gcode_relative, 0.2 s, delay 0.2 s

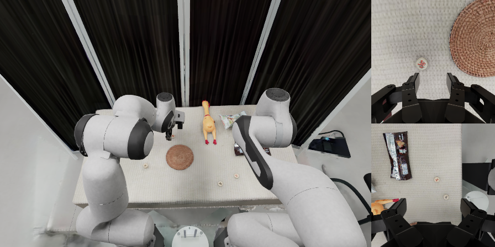R 331 -253 309, 0 -2 -100, -100 1 0, 85. L 526 129 61, 0 0 -100, -100 0 0, 44. Camera -120 8 1130, 56 3 -83, 4 -100 -1

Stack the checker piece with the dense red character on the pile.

T2 G91 G1 X2.3 Y-1.9 Z-4.8 A0.0 B0.0 C0.0 S44.6
